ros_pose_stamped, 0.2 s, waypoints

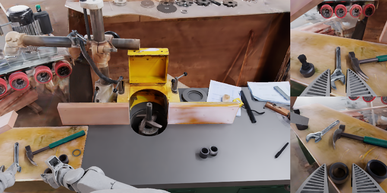R 488 393 26, 51 61 -61, 77 -64 0, 56. L 475 548 95, 78 24 -57, 30 -95 1, 36. Camera -116 -17 1030, 74 -4 -67, -5 -100 1
right_pose: {position: {x: 0.4876, y: 0.3927, z: 0.0262}, orientation: {x: -0.812, y: -0.382, z: -0.399, w: 0.186}}
right_gripper: {position: 0.0564}
left_pose: {position: {x: 0.4749, y: 0.5475, z: 0.0945}, orientation: {x: -0.876, y: -0.138, z: -0.457, w: 0.067}}
left_gripper: {position: 0.0364}

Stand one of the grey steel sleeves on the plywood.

right_pose: {position: {x: 0.4865, y: 0.3897, z: 0.0336}, orientation: {x: -0.812, y: -0.383, z: -0.401, w: 0.186}}
right_gripper: {position: 0.0573}
left_pose: {position: {x: 0.4750, y: 0.5475, z: 0.0946}, orientation: {x: -0.876, y: -0.138, z: -0.457, w: 0.067}}
left_gripper: {position: 0.0379}
